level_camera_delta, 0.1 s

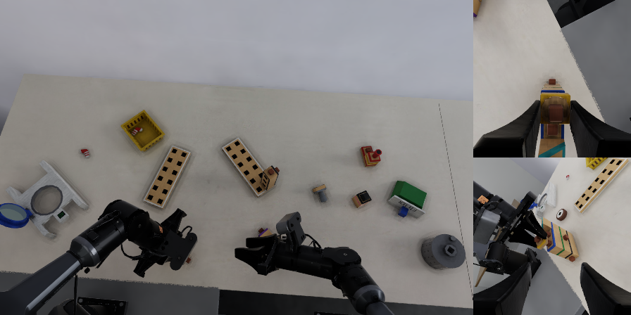R 26 790 107, -90 38 22, 44 76 47, 55. L -148 832 106, 23 96 -14, -53 1 -85, 30. Camera 966, 0 92 39, 100 0 0

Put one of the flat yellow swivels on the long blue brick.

R500500500500500500501 L500505501499499501470
